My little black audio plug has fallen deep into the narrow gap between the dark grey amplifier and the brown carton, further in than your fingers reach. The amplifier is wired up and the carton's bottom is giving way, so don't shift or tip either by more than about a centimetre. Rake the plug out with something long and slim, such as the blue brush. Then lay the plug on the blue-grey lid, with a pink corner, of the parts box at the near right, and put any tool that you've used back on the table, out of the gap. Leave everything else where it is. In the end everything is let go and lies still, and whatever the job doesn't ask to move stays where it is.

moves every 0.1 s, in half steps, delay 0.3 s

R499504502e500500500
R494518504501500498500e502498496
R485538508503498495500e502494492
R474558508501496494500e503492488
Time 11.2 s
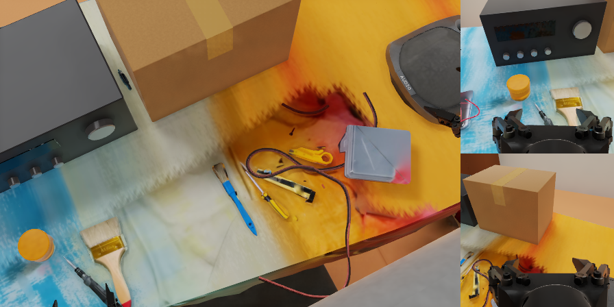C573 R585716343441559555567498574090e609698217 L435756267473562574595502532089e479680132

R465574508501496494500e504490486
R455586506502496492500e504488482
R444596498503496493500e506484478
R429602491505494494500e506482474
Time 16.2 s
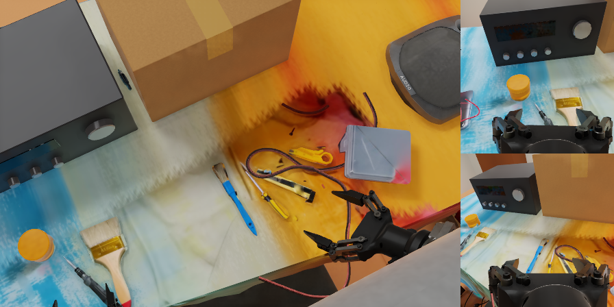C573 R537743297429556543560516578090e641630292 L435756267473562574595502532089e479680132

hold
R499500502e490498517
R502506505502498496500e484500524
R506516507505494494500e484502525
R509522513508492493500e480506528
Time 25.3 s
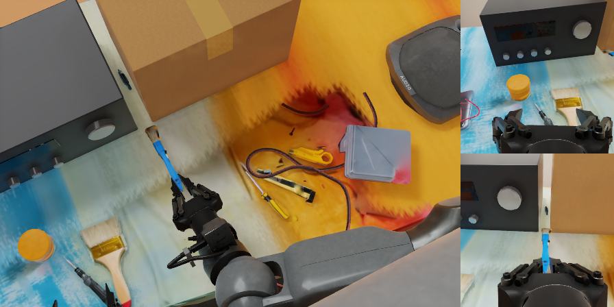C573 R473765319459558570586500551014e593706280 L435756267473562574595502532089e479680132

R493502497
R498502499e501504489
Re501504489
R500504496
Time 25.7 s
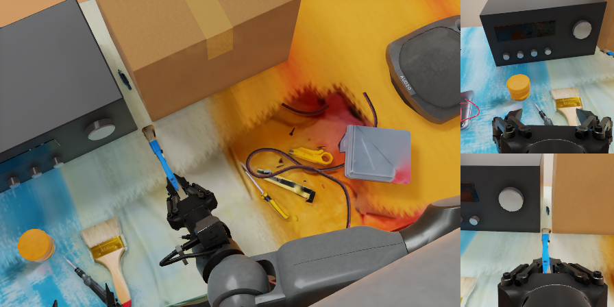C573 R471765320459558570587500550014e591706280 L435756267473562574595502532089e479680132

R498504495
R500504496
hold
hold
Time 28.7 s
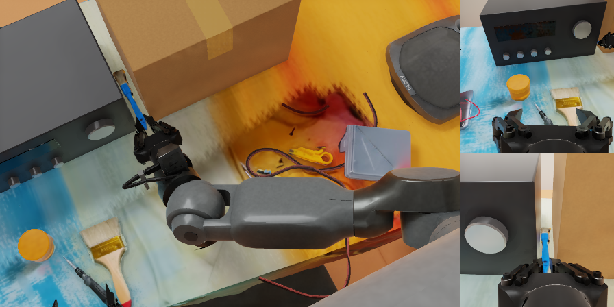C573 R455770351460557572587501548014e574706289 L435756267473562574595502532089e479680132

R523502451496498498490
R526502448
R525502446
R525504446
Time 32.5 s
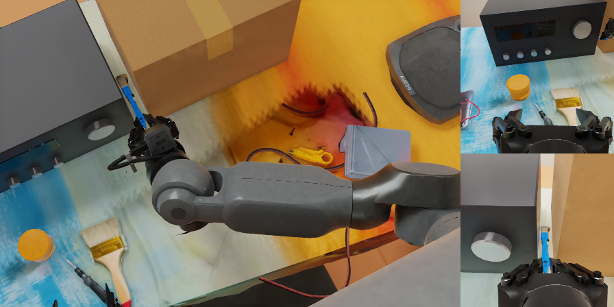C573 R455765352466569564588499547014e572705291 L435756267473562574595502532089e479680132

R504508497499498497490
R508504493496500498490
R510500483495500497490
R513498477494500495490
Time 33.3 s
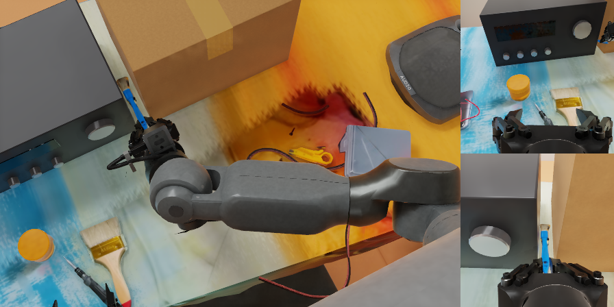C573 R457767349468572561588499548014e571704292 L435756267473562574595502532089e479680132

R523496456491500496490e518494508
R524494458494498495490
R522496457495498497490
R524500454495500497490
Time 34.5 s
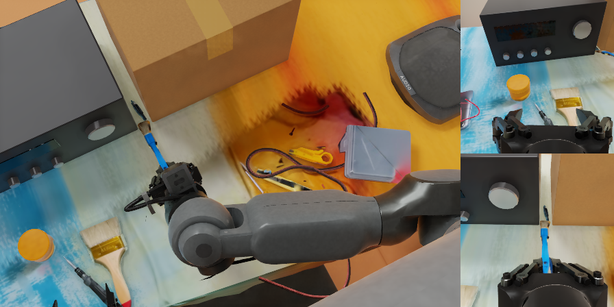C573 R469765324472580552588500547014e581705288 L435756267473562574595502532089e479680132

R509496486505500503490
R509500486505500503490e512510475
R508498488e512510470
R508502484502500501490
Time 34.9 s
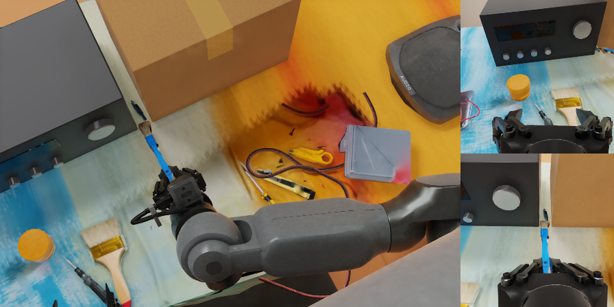C573 R470762322470576557588500547014e583706286 L435756267473562574595502532089e479680132

R503496488505500503490
R502498490
R503502493
R504502500e506504487
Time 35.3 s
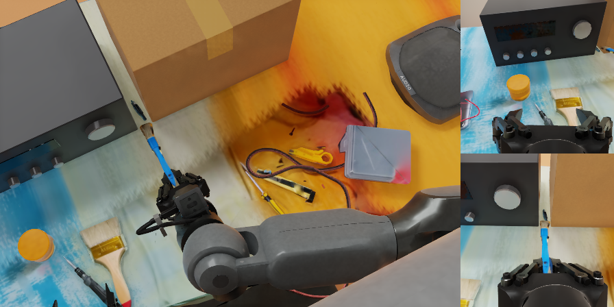C573 R471761321468573560588499547014e585707283 L435756267473562574595502532089e479680132

Re506504487
hold
hold
hold
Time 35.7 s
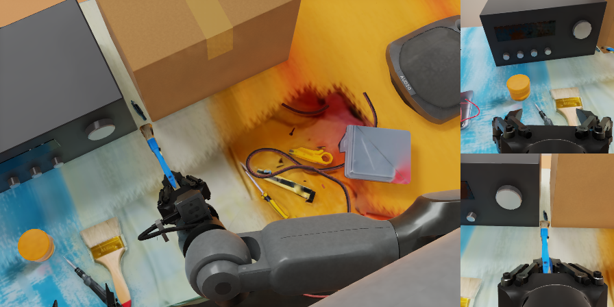C573 R471761320468573560588499548014e585707282 L435756267473562574595502532089e479680132

R485494526491500496490
R474488552482500492490
R475476559491502496490
R475476559489502495490
R472488555481500489490
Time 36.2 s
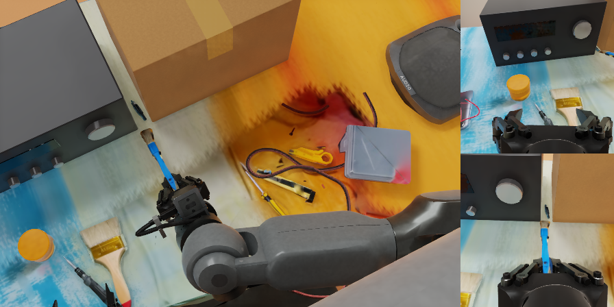C573 R469762322471579554587499549014e582707283 L435756267473562574595502532089e479680132

R473478558489504495490e455472563
R472478555489504495490e458460575
R474486561485498489490
R470490570494500495490
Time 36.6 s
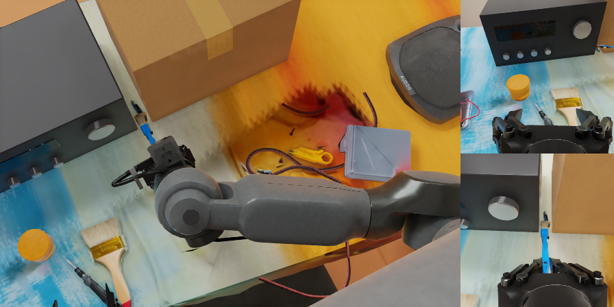C573 R464759332475585546588500547014e573705291 L435756267473562574595502532089e479680132

R473502558e476462551
R489520528e493464548
R498520519
R505518504
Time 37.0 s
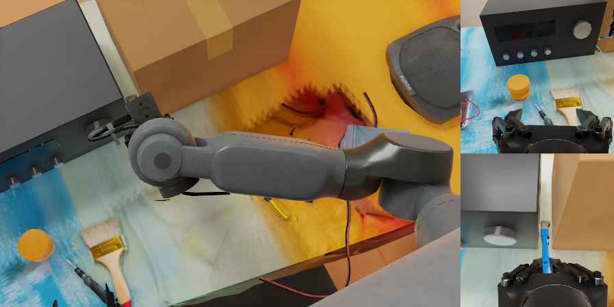C573 R459759342479589540588500547014e566699301 L435756267473562574595502532089e479680132

R507514494e507478523
R510508487e511474529
R513500491
R515500483
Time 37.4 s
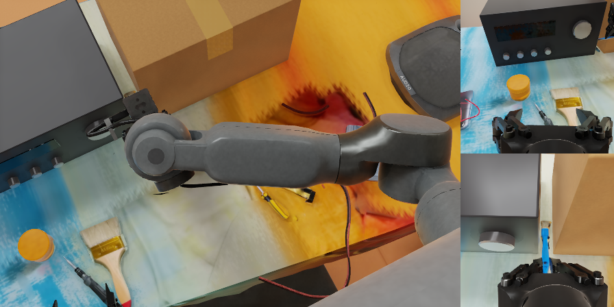C573 R459762343479589540588500547014e565695306 L435756267473562574595502532089e479680132

R515502472
R520506463e518490508
R524506458e519488511
R526504459
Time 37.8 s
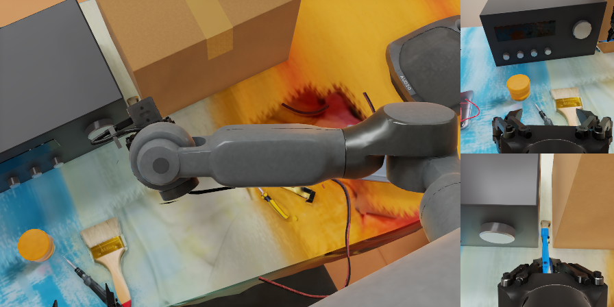C573 R461761339479589541588499547014e568692309 L435756267473562574595502532089e479680132

R524502458
R522506457
R520506461
R519506469e512494503
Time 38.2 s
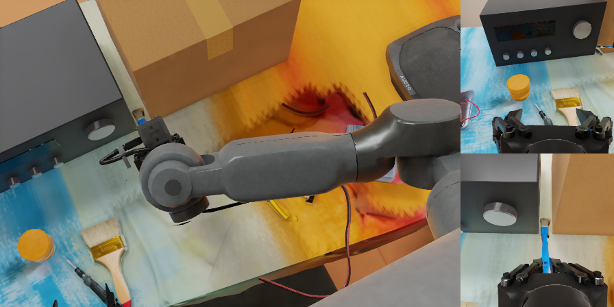C573 R465762331479589541588499547014e571692309 L435756267473562574595502532089e479680132

R514500480505500503490e514492507
R509492491513500506490
R507492490513500506490
R509500485509498504490
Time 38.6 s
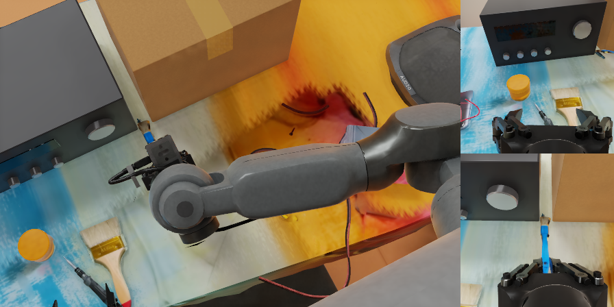C573 R468762325478588542588500547014e574692308 L435756267473562574595502532089e479680132

R509502485505498503490
R509502486505500503490
R507500490505500503490
R508502488505500503490
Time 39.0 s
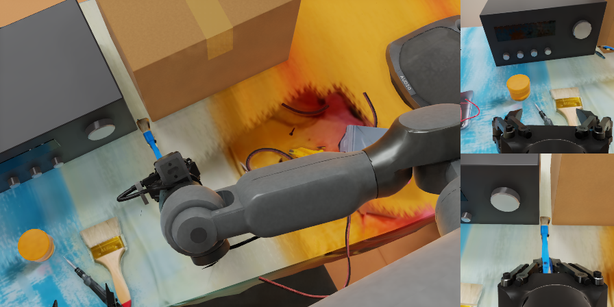C573 R469760324474584548588500547014e576693308 L435756267473562574595502532089e479680132

R509502491
R506504492
hold
hold
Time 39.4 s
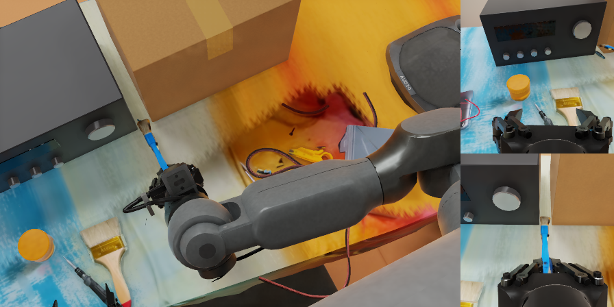C573 R470760322473581551588500547014e577693307 L435756267473562574595502532089e479680132

hold
R529510494509494504490
R557518487515490509490
R575532478513488506490
R575532478512488503490
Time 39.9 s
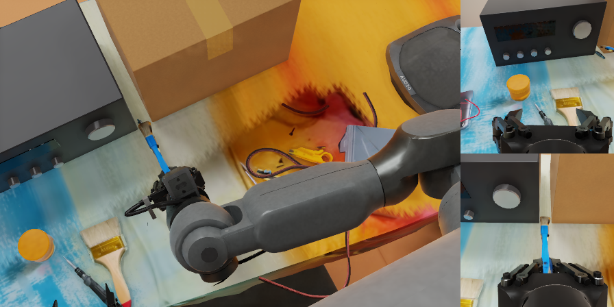C573 R470759322470579554588501548014e581693306 L435756267473562574595502532089e479680132

R575530478514490507490
R571532476513490506490
R570540469510494502490
R565538469511498505490e553500463
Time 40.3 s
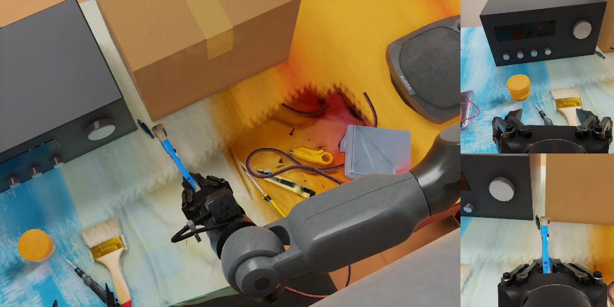C573 R482763318460570560583501555014e595690303 L435756267473562574595502532089e479680132

R556538466509498504490e542504462
R554540466507498503490
R542532471507498503490
R539532474505498503490
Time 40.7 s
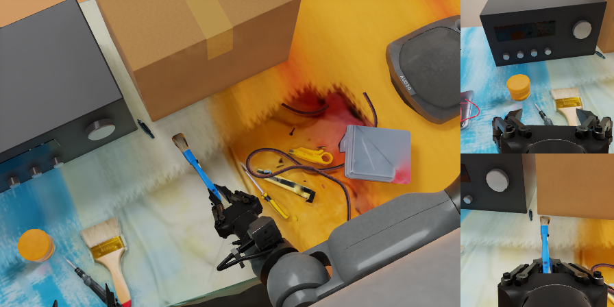C573 R494769313455563564582500557014e605689298 L435756267473562574595502532089e479680132

R528522482505500503490
R523520484
R518518486504498502490
R514514489
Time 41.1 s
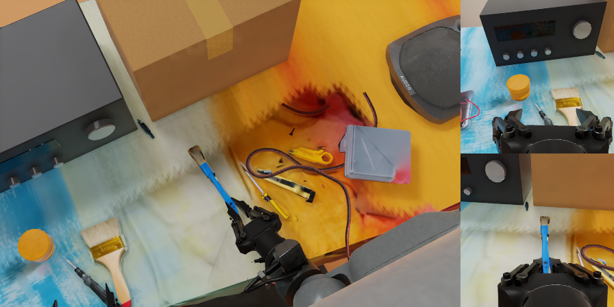C573 R500774309452557567581500558014e609690294 L435756267473562574595502532089e479680132

R513514491
R507508494e509504485
R504508495e508506484
R505510498
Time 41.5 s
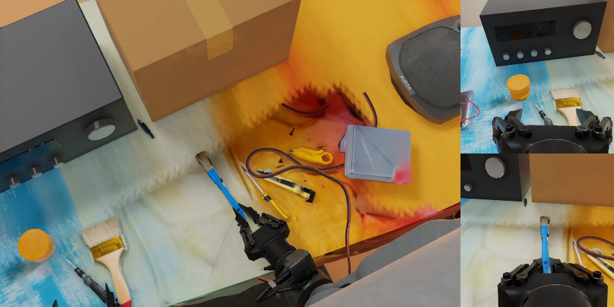C573 R503776307451556567581500559014e610690292 L435756267473562574595502532089e479680132

R505512498
R501510498
R499510497
R499506497502500501519
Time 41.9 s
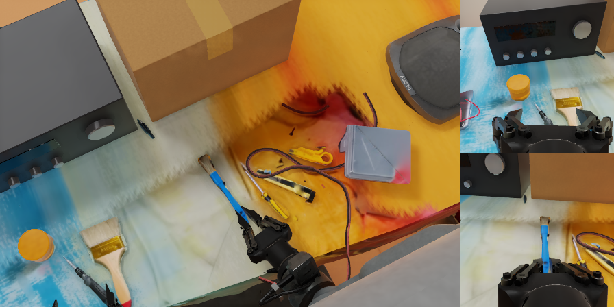C573 R504778306452556567581500559014e611691290 L435756267473562574595502532089e479680132

R499502497502500501519
R501502498500500500516
R500500500500500500505
R500500500
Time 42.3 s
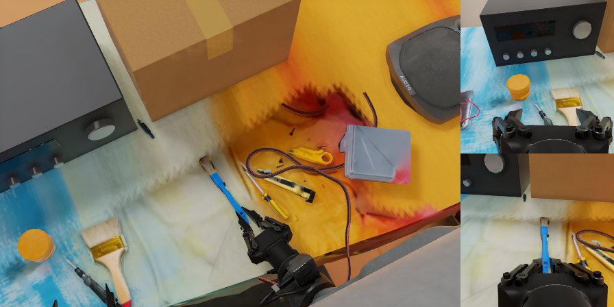C573 R504779306451555568581500559027e610691290 L435756267473562574595502532089e479680132

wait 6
R496468505
R489436508
R468442531496500498500
R455468549493500497500
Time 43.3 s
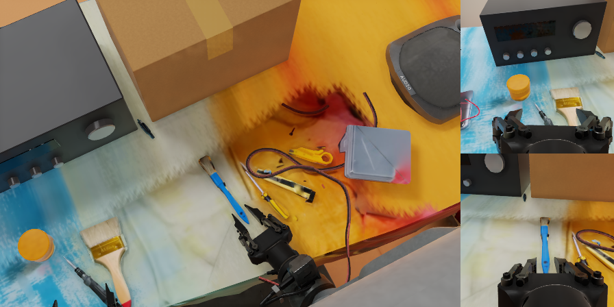C573 R504778306452556568581499559031e610691290 L435756267473562574595502532089e479680132

R445474560496502498500
R442478559496502498500
R437484554494500499500
R437484559496500500500
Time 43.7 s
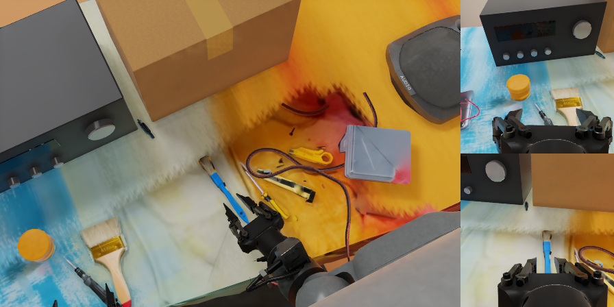C573 R498771313454560565581499559031e609689295 L435756267473562574595502532089e479680132

R458486542
R457490540496500498500
R450498541494500495500
R435488558495500497500
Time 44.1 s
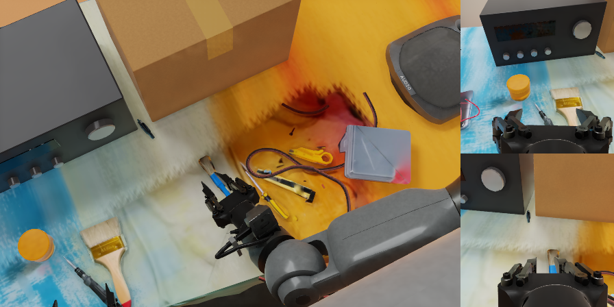C573 R487768322455563563581500558031e603689299 L435756267473562574595502532089e479680132

R454490536
R456492537496502498500
R447504537492500494500
R433496548492500494500
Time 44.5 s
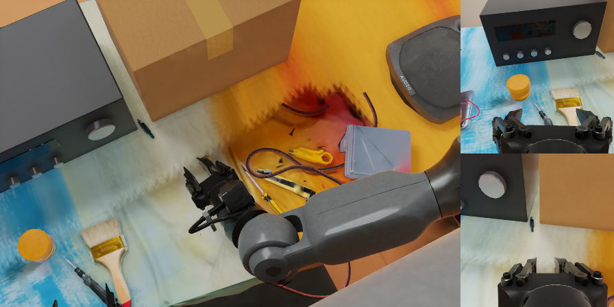C573 R479768330456567560581500559031e595690303 L435756267473562574595502532089e479680132

R452492537
R460494530496500498500
R467502522495500497500
R465496528496502498500
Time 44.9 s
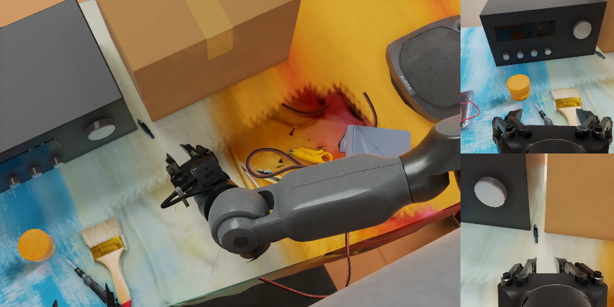C573 R470770336460572556581499559031e588691306 L435756267473562574595502532089e479680132

R471498520
R475498515498500499500
R481500511496498498500
R481496511
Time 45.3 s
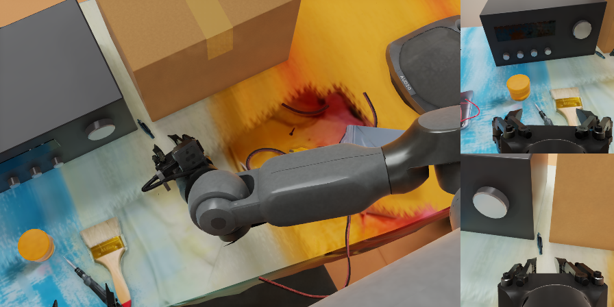C573 R465771340462575554581499558031e582691307 L435756267473562574595502532089e479680132

R486496511
R488498507498500499500
R488500507
R486496511
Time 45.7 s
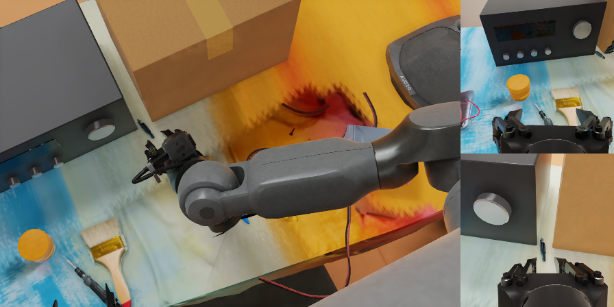C573 R462771342462576553581499559031e579691308 L435756267473562574595502532089e479680132

R490498507498500499500
R494498504
R494496504
R496496503
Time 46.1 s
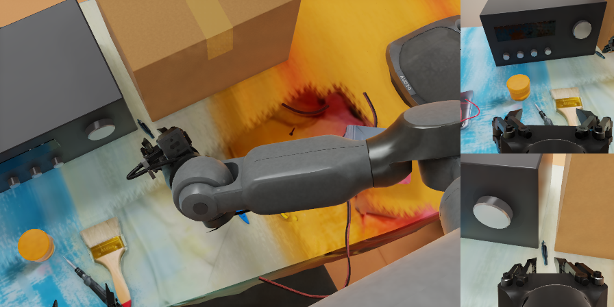C573 R461772343463577552581499559031e577691309 L435756267473562574595502532089e479680132

R497496501
R497496501
hold
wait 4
R491518515500500500495
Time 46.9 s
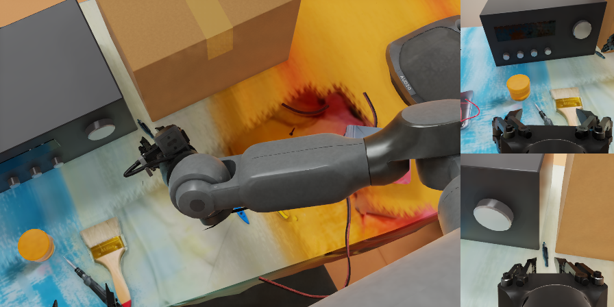C573 R460771343463577552581499559031e576691309 L435756267473562574595502532089e479680132

R482534529499502502495
R486536529
R491528520
R493524510
R495522506
R499516502501498498473
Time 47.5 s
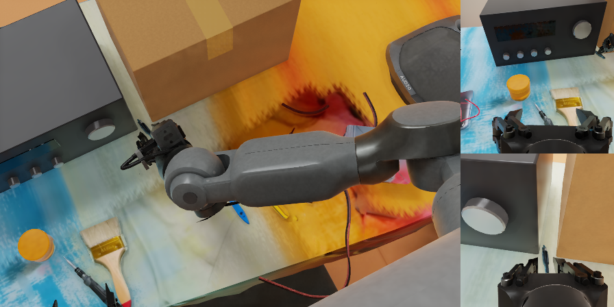C573 R457777348463577551581500558027e573692309 L435756267473562574595502532089e479680132

R501508498501498498473
R501504498500500500483
R501502498500500500490
R501502498500500500490
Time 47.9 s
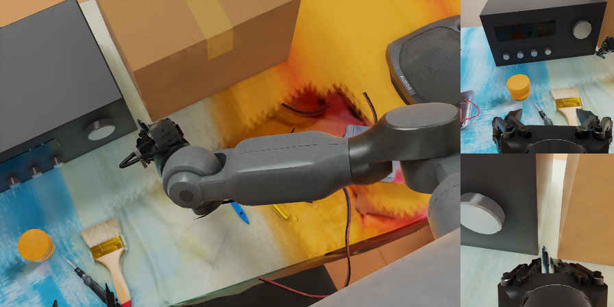C573 R456779349463577552581500558010e572692308 L435756267473562574595502532089e479680132

R503504499500500500490
R516488481
R529474463
R544456459
R556444466
R567428474
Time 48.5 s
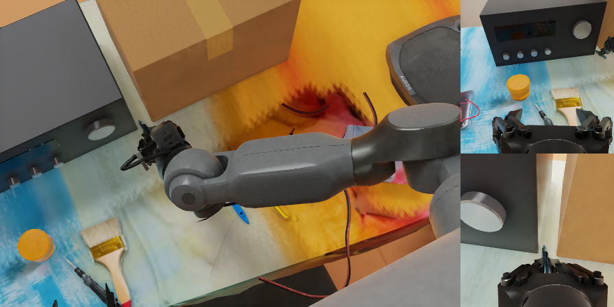C573 R459777345463577552581500558010e575692308 L435756267473562574595502532089e479680132

R575418478
R547448489
R520482500
R506500501
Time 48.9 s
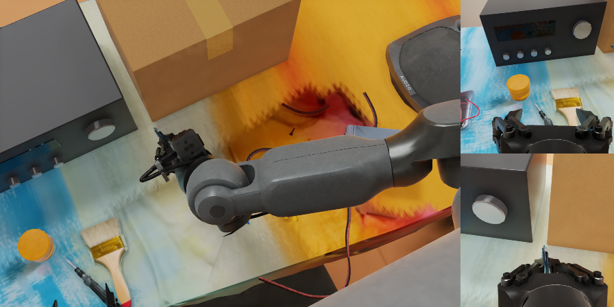C573 R468765339463577552581500559010e584689309 L435756267473562574595502532089e479680132

hold
hold
hold
hold
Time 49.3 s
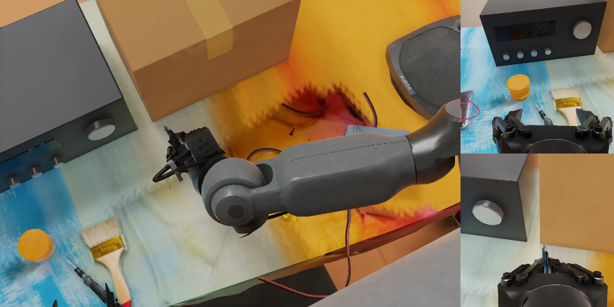C573 R473761339463577552581500558010e592686309 L435756267473562574595502532089e479680132

R529498498
R559496497
R579498497
R556500498
R557500496
R564496495
R581500496
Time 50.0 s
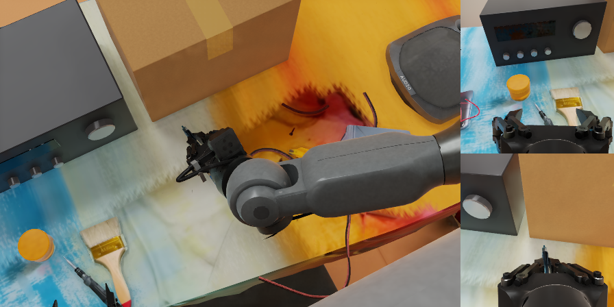C573 R484760338463577552581500558010e601682308 L435756267473562574595502532089e479680132

R559502497
R557502496
R564498495
R582500494
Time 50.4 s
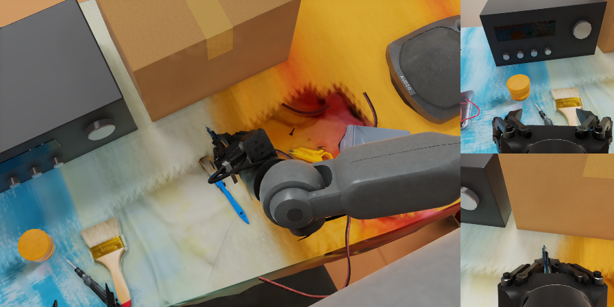C573 R496760337463577552581500558010e612675306 L435756267473562574595502532089e479680132

R559502497
R557502496
R564498495
R584502495
